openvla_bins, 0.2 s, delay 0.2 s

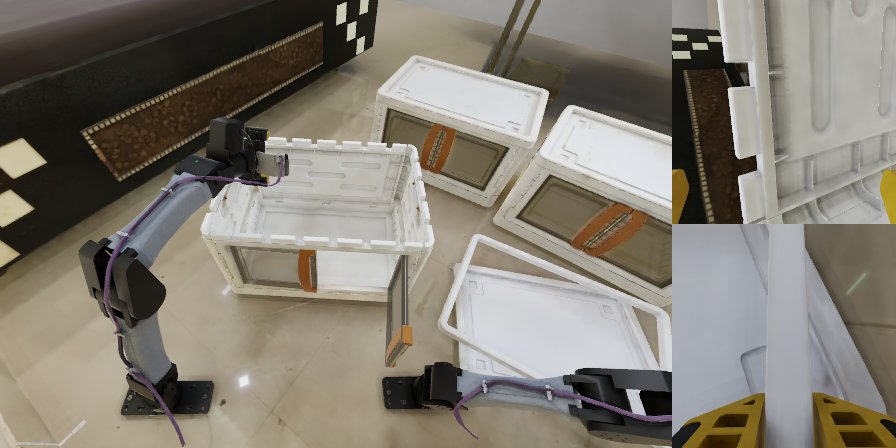R 757 410 671, 37 -2 93, 85 41 -33, 18. L -191 -187 800, 29 -35 89, -9 91 39, 92. Camera 831, 3 -62 -79

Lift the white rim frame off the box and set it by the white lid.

127 131 132 128 128 128 0 128 128 128 128 128 128 255
